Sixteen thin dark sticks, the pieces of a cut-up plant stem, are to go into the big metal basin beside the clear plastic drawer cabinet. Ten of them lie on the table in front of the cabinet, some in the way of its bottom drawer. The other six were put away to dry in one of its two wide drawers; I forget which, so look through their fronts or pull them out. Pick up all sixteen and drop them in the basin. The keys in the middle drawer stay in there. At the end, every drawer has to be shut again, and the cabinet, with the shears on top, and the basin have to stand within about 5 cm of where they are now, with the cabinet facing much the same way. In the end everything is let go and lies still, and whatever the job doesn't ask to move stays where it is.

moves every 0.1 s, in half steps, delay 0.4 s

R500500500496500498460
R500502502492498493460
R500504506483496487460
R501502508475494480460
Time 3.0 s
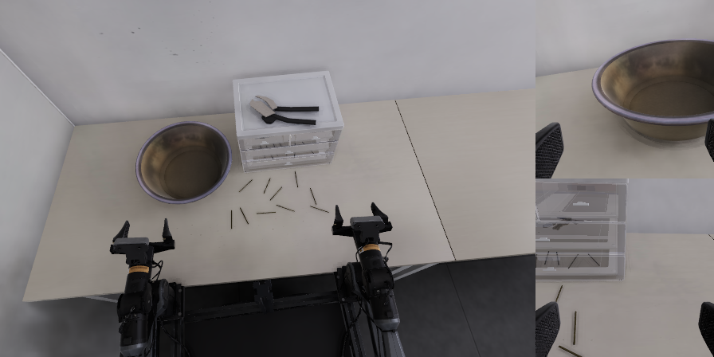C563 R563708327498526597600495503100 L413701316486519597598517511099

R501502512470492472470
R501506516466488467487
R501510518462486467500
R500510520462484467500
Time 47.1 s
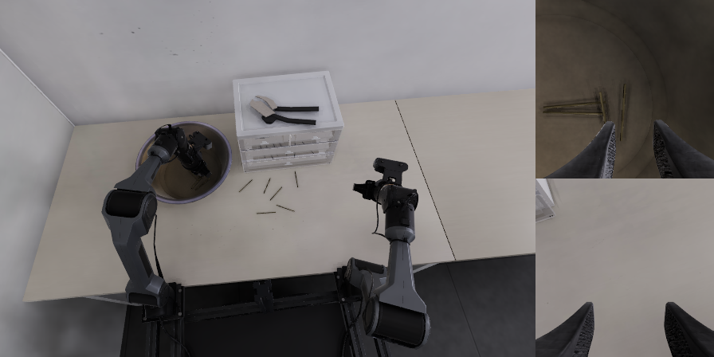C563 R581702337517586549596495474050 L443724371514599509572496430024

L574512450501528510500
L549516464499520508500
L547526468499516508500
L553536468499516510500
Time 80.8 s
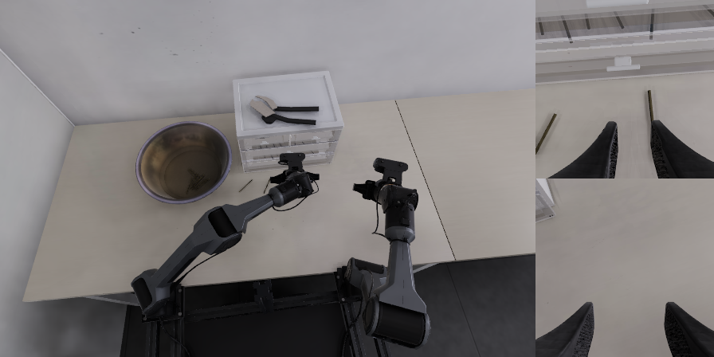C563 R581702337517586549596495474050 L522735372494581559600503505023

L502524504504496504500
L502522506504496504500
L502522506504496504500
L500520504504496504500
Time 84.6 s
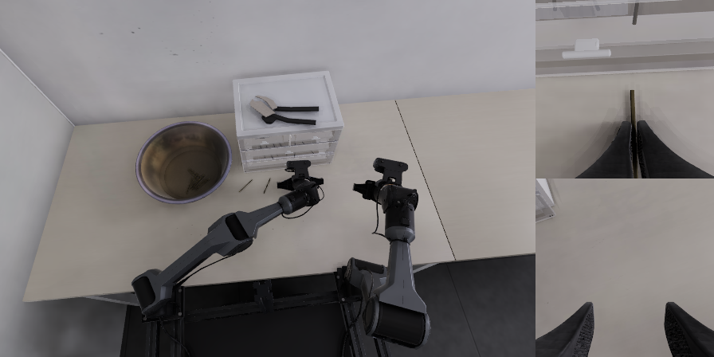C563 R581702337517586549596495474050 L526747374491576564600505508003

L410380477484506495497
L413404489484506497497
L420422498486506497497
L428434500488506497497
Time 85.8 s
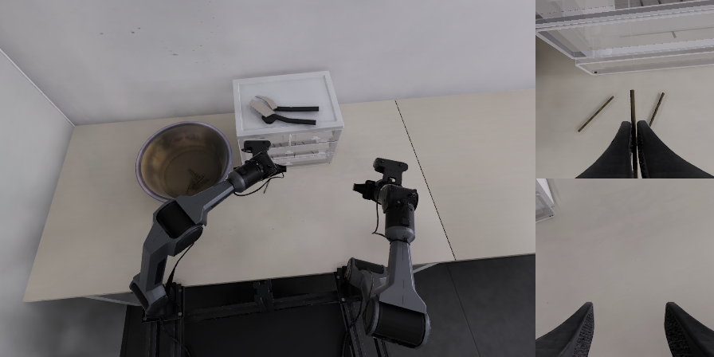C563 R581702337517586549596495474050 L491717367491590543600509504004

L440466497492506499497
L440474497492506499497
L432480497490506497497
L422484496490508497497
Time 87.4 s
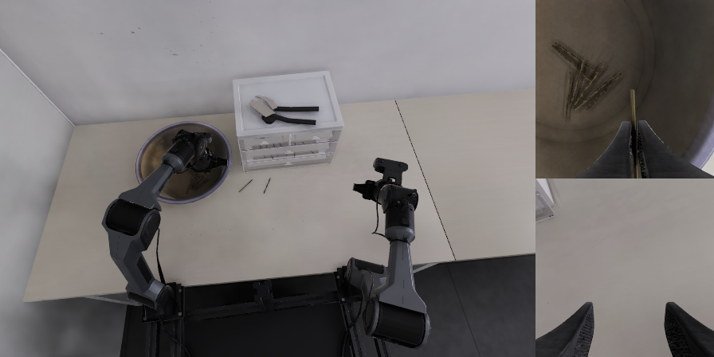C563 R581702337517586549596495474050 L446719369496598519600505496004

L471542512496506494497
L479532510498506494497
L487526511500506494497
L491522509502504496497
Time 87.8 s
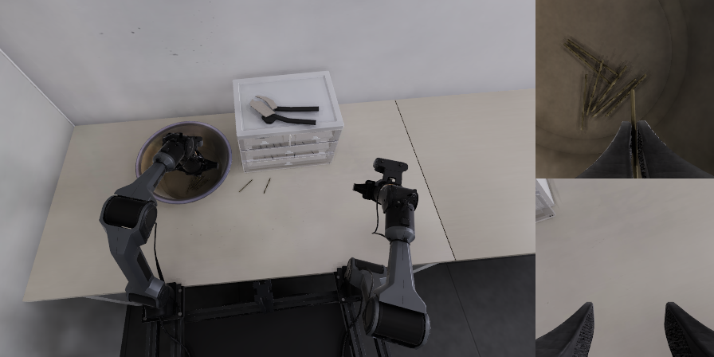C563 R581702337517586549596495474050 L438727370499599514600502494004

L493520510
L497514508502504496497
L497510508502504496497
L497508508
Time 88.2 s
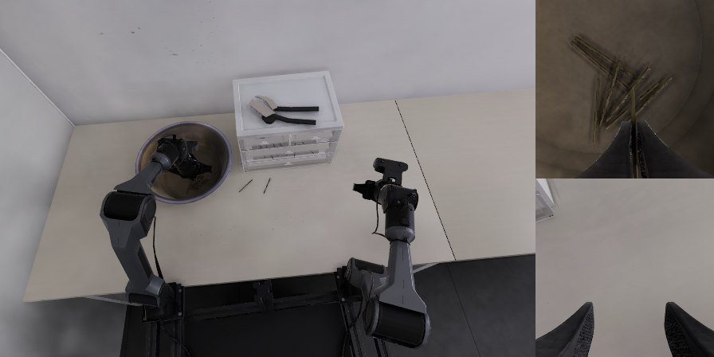C563 R581702337517586549596495474050 L434734371501599511600500492004

L497506508
L497506508
L499504508
L503500508
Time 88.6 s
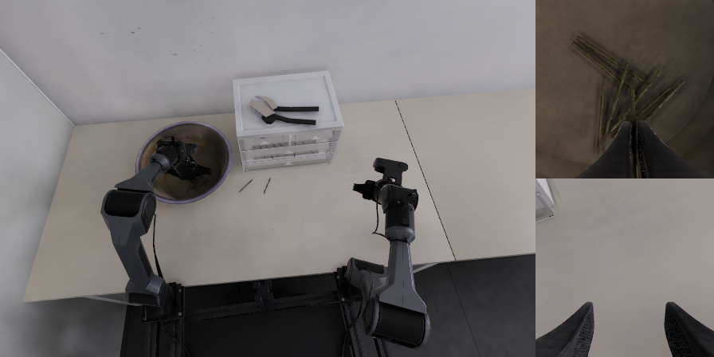C563 R581702337517586549596495474050 L432738371502599510600499492004

L505494508
L506492506
L506492506
L506492506
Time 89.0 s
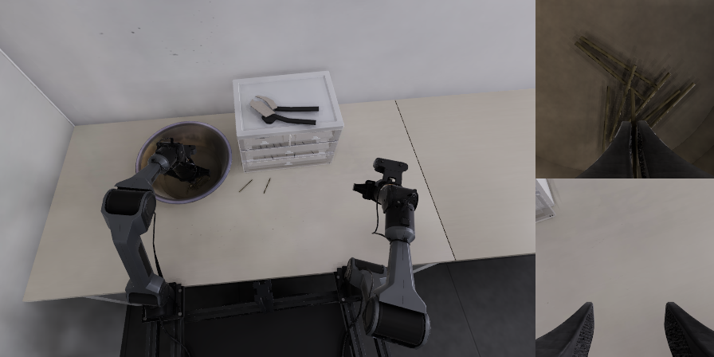C563 R581702337517586549596495474050 L431740371502599510600499491004

L504492506
L504492504
L502492504
L502492504
L502494504
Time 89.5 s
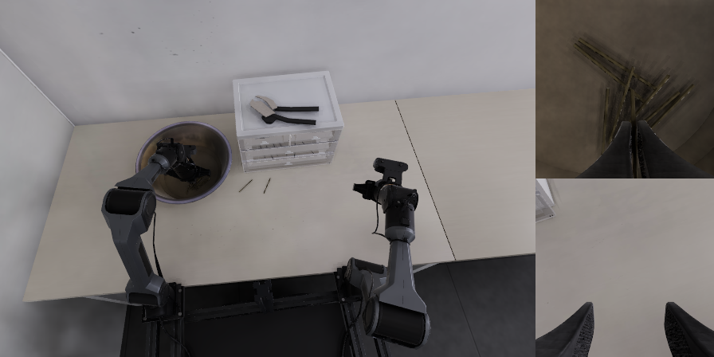C563 R581702337517586549596495474050 L431741371503599510600498491004

L502494504
L502494504
L500496502
L500496502
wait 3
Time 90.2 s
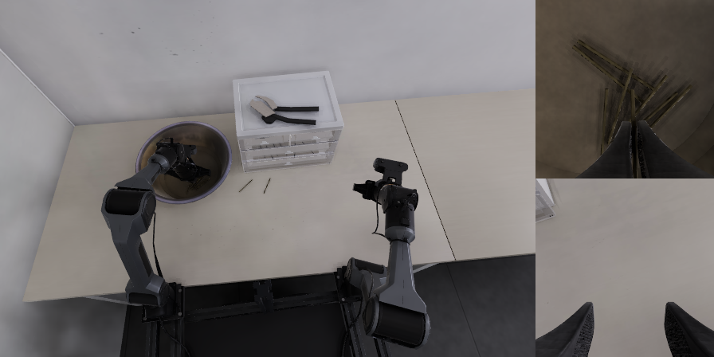C563 R581702337517586549596495474050 L431740372503599511600498490004

L500500500498500498522
L500498500498500498522
L502488500500500498514
L502482496498500498500
L514450495501500492500
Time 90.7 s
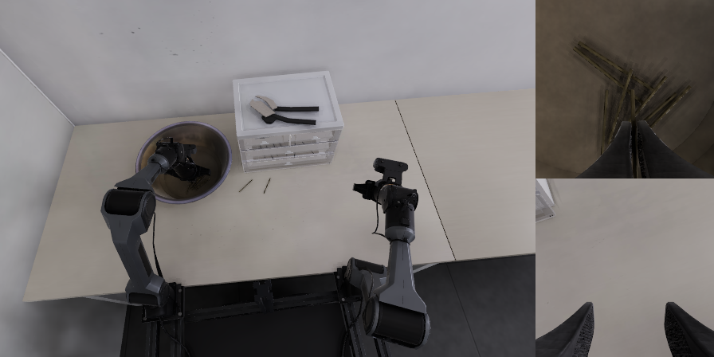C563 R581702337517586549596495474050 L431740372503599511600498490007

L525424494503500488500
L543402491507502489540
L557392488509504491540
L580402480510506497540
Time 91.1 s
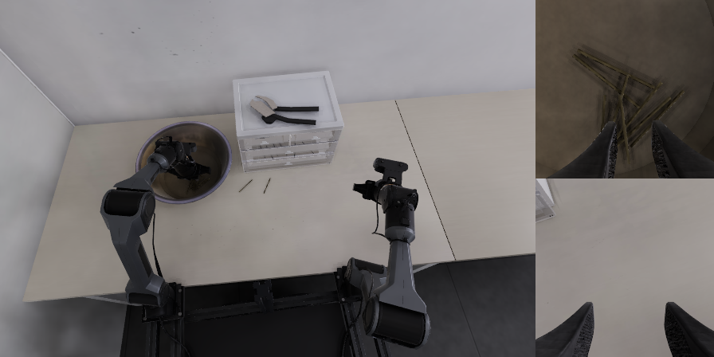C563 R581702337517586549596495474050 L432737373505599513599496490024

L598414474512506503540
L597444471511504509527
L586466475511504515511
L578480476511502517500
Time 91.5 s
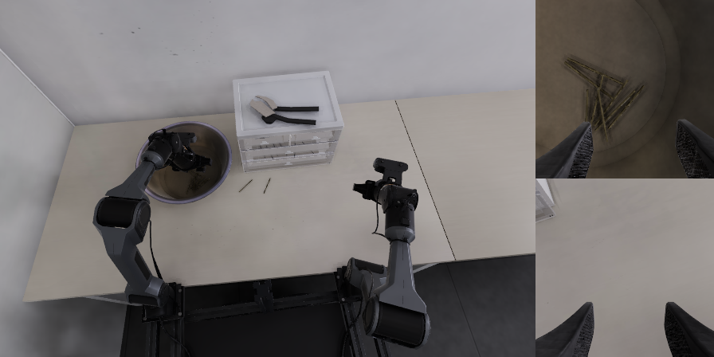C563 R581702337517586549596495474050 L439721373511598519599492488064

L547490484507500513500
L547498484507500515500
L555502484509502517500
L572506482511502519500
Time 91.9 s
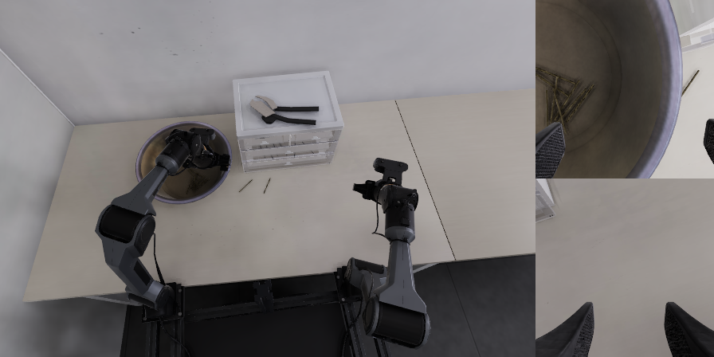C563 R581702337517586549596495474050 L456711369508596526598496483098

L551512486505502514500
L549524488503502514500
L553532488505502516500
L567538487507502517500
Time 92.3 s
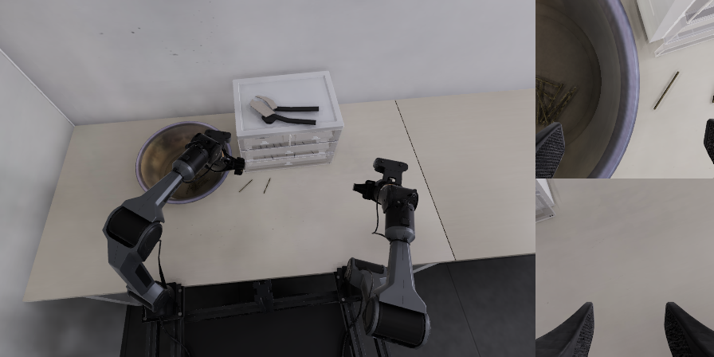C563 R581702337517586549596495474050 L466709366502595532598505481098

L547530490505500512500
L541542495505500508500
L540556499506502504500
L548568502508502503500
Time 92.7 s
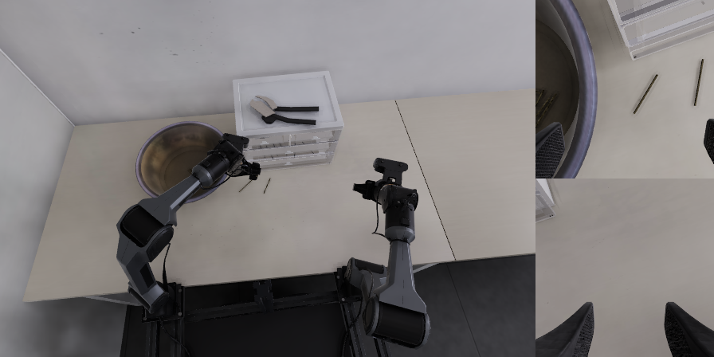C563 R581702337517586549596495474050 L477712364497593536597512478098

L542584503504504496500
L526592506503504492500
L513590509501504490500
L505572508501504492500
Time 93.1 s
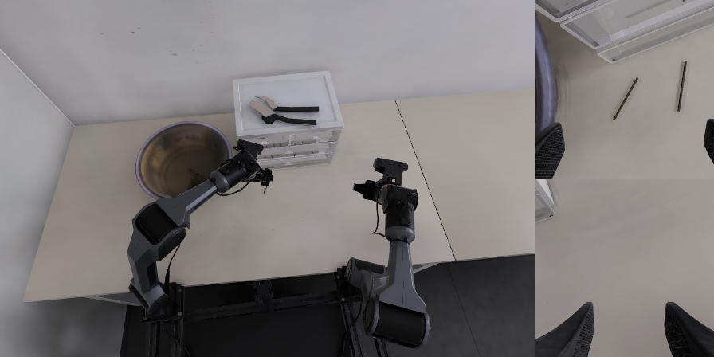C563 R581702337517586549596495474050 L485717363494592539596516477098

L499560510501502492500
L493552510500502494500
L491548509498500494500
L490544505
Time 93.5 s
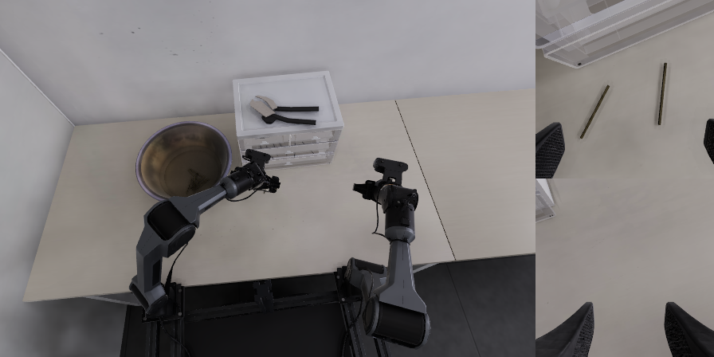C563 R581702337517586549596495474050 L491730363500591541596511474098

L490540503498500498500
L492538499
L492536499496500498500
L492534501
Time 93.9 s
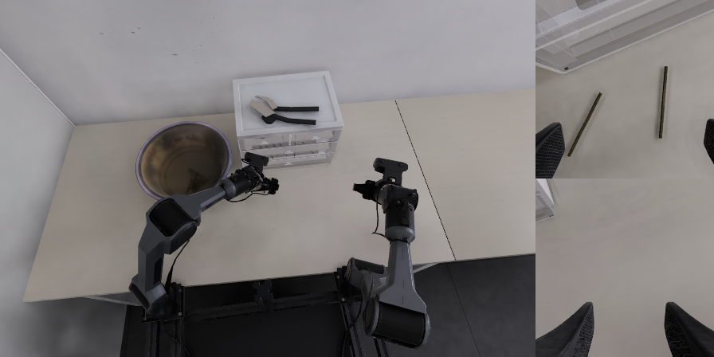C563 R581702337517586549596495474050 L491736365506591542596507473098

L490534501496500498500
L492530497
L492526495
L492522495
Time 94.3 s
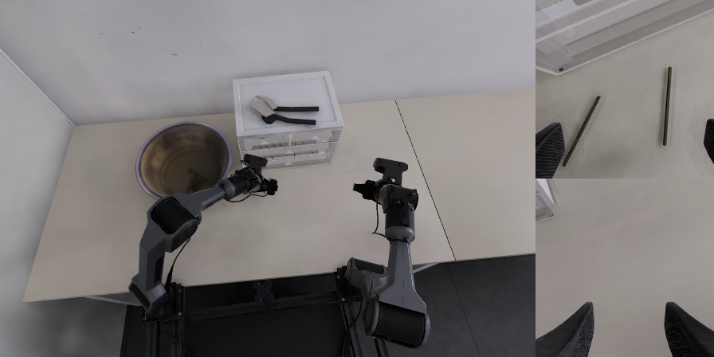C563 R581702337517586549596495474050 L490739365508590542596505473098

L492520495
L492518495
L492518495
L494516496
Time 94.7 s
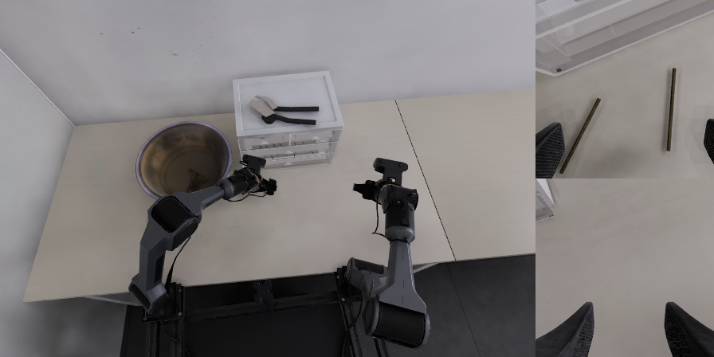C563 R581702337517586549596495474050 L490741366509590542596503473098

L496510498
L498504498
hold
hold
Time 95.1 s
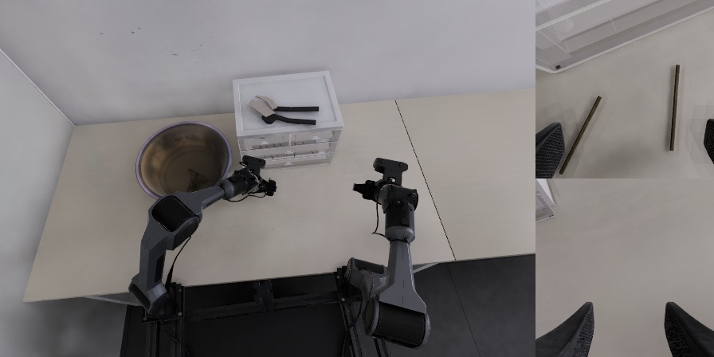C563 R581702337517586549596495474050 L489742366509591541596503473098

hold
L497508512500496500500
L494518522500490500500
L496520520502492500500
L501516514502494498500
L503508510
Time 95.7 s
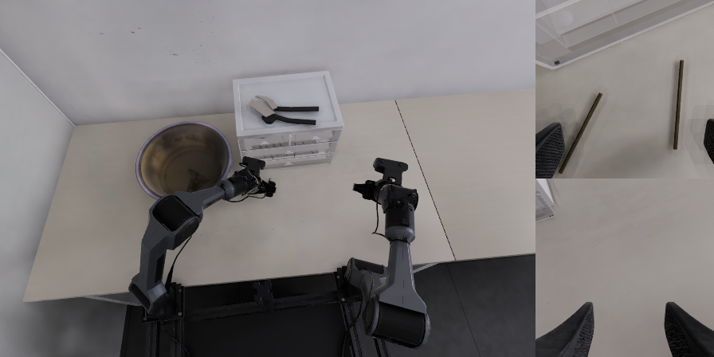C563 R581702337517586549596495474050 L489743365508591540596503472098

L503508508
L502508506
L500510504
L500510502500500502460
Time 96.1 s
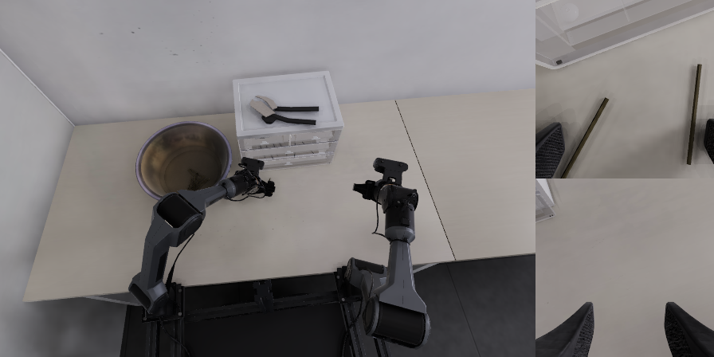C563 R581702337517586549596495474050 L488747367507591540597503476098

L498510502500500502460
L496510500500500502460
L496510498498500502460
L496510498498498502460
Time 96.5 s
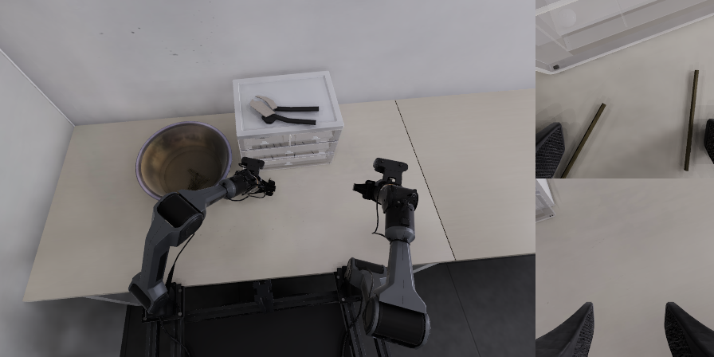C563 R581702337517586549596495474050 L489747368508591541597502476091

L496510496498498504465
L496510496498500504481
L494510496498500504495
L494510496498500504495
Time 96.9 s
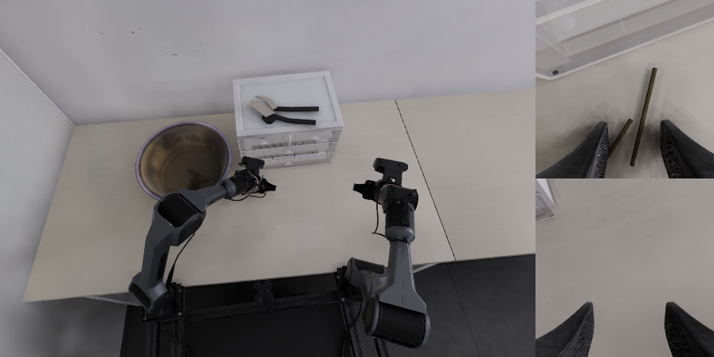C563 R581702337517586549596495474050 L489747368509590542597502476027

L494508496498500504495
L494496496
L496482496
L495448486499498510495
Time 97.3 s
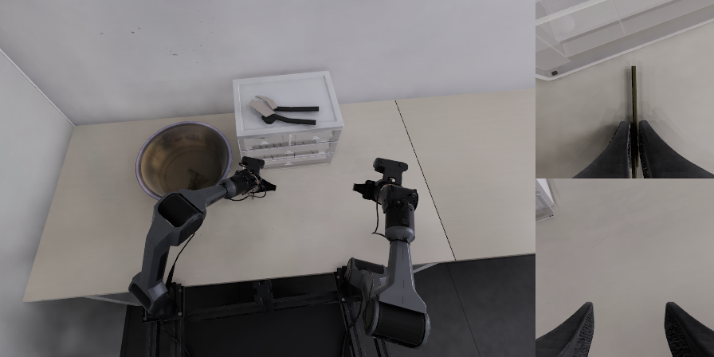C563 R581702337517586549596495474050 L489747368509590542597502476006

L494414475499494516495
L482376473501492516495
L475346480503492512495
L452344492502494504495
L434354499498494498495
L425386504495496492495
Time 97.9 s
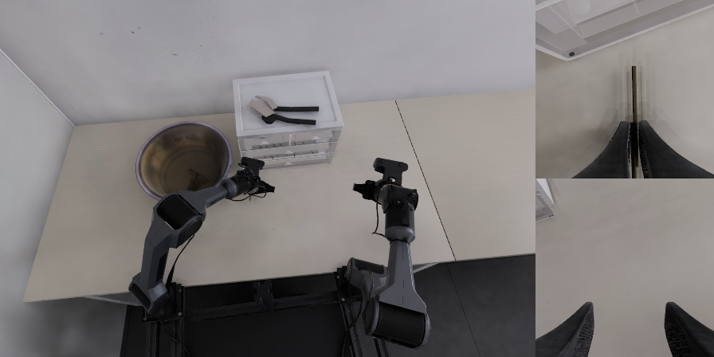C563 R581702337517586549596495474050 L486743365499592538597511478006

L423410512495496490495
L427424514495498488495
L455440511499500488495
L453458512497498488495
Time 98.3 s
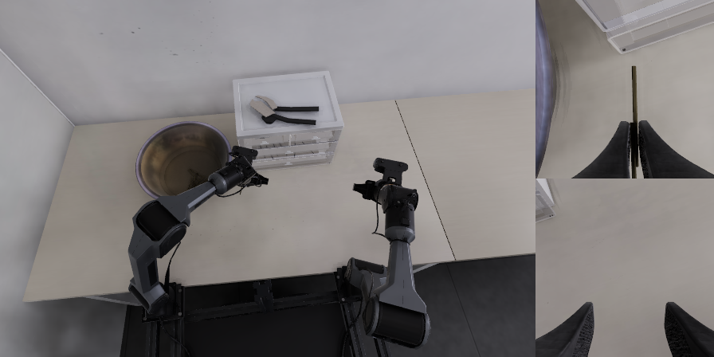C563 R581702337517586549596495474050 L478723363492593536597515482006

L444474518495498486495
L430480521493496485495
L449480516497498488495
L455496515495498490495
